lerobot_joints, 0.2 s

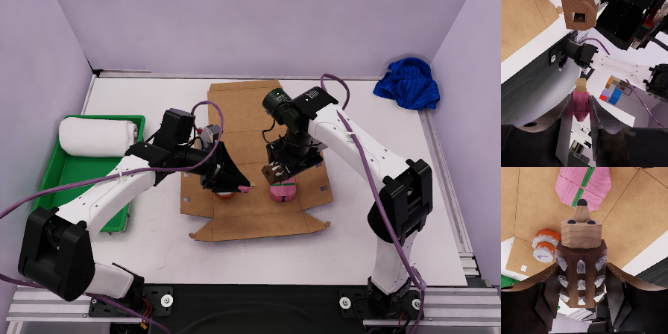R joints 38 108 105 -81 3 97, 287 -58 165, 12 1 -99, -85 -51 -11, 46. L joints -26 80 59 -26 53 -59, 220 31 215, 5 -89 -44, 18 -43 88, 17. Camera -178 9 943, 52 1 -85, 1 -100 0
{"right_j1.pos": 37.9, "right_j2.pos": 108.2, "right_j3.pos": 105.1, "right_j4.pos": -81.2, "right_j5.pos": 3.4, "right_j6.pos": 96.7, "right_grip.pos": 49, "left_j1.pos": -26.4, "left_j2.pos": 80.2, "left_j3.pos": 58.9, "left_j4.pos": -25.7, "left_j5.pos": 52.7, "left_j6.pos": -59.4, "left_grip.pos": 18}

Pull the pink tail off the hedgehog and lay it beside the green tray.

{"right_j1.pos": 37.6, "right_j2.pos": 109.2, "right_j3.pos": 104.3, "right_j4.pos": -81.4, "right_j5.pos": 4.6, "right_j6.pos": 96.8, "right_grip.pos": 2, "left_j1.pos": -26.3, "left_j2.pos": 79.8, "left_j3.pos": 58.3, "left_j4.pos": -25.6, "left_j5.pos": 53.5, "left_j6.pos": -59.5, "left_grip.pos": 0}
